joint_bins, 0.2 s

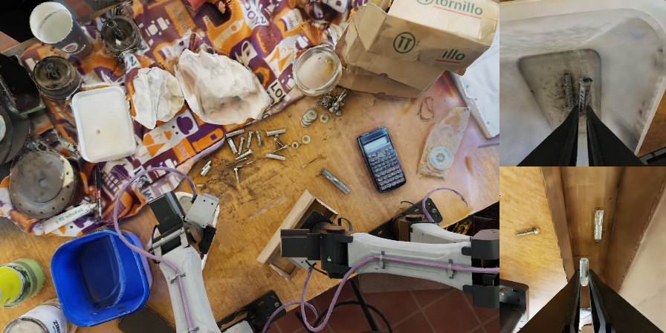R joints 60 87 47 -54 3 -52, 112 -46 57, 1 -8 -100, 92 38 -2, 11. L joints -1 97 52 -46 1 51, 259 221 34, -4 -2 -100, -79 -61 4, 9. Camera 302 45 948, 3 -2 -100, -51 -86 0

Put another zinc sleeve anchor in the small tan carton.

127 134 122 140 128 127 0 128 128 128 128 129 128 0
